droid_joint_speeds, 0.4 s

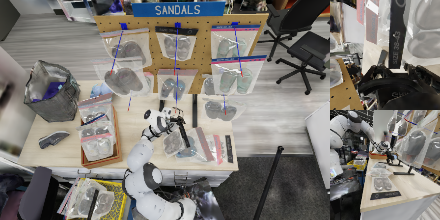R joints -138 -42 119 -109 -9 133 -3, 590 -257 99, -12 -65 -75, 2 75 -66, 62. Camera 10 -1 1447, 48 -12 -87, -35 -94 -6

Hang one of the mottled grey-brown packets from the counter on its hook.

[0.00, 0.00, 0.00, 0.01, 0.00, -0.01, 0.00, 0.89]
